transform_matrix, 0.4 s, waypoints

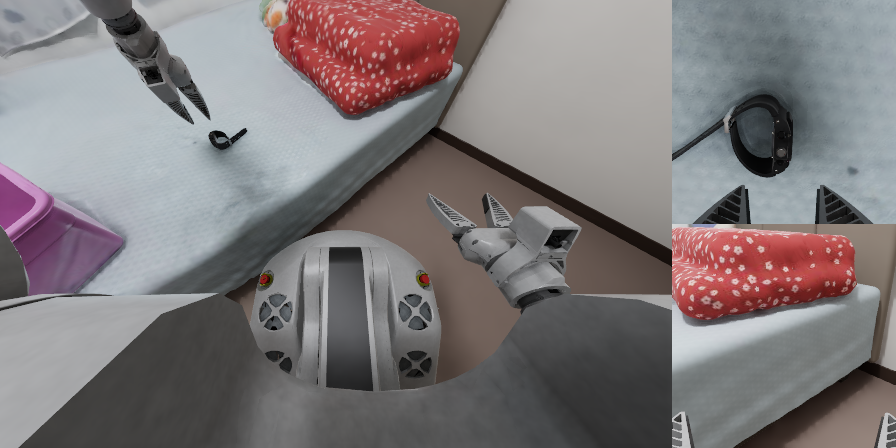R 287 -258 121, 94 0 -34, 0 -100 1, 119. L 613 462 110, 28 12 -95, -40 91 0, 42. Base. Head 0 62. Camera 35 25 482, 46 0 -89, 0 -100 0
right matrix: 0.343 0.003 0.939 0.287 0.009 -1.000 0.000 -0.258 0.939 0.008 -0.343 0.121; gripper: 0.119
left matrix: -0.872 -0.404 0.276 0.613 -0.385 0.915 0.122 0.462 -0.302 0.001 -0.953 0.110; gripper: 0.042
base: 0.000 0.000 0.000
head: 0.000 1.089

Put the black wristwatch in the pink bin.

right matrix: 0.342 0.003 0.940 0.287 0.009 -1.000 0.000 -0.258 0.939 0.008 -0.342 0.121
left matrix: -0.882 -0.387 0.270 0.609 -0.370 0.922 0.114 0.461 -0.293 0.001 -0.956 0.036; gripper: 0.043
